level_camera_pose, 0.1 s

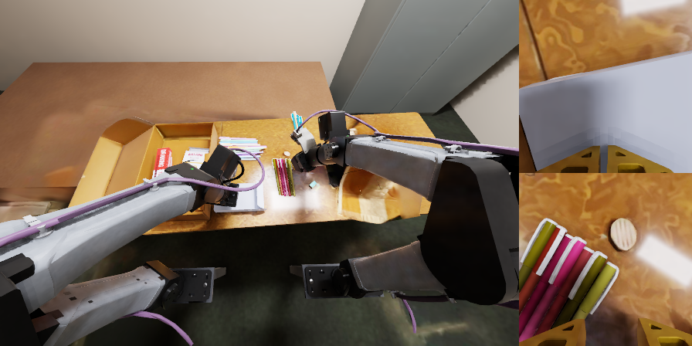R 144 513 317, -32 86 40, 81 4 58, 25. L -102 524 189, 5 96 27, 99 -1 -15, 0. Camera 565, 1 89 46, 100 -1 0
R536628329468586540581504558025 L474631297505596527599499485000

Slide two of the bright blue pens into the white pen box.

R540626343480582554594500535025 L473634295503597524599500485000
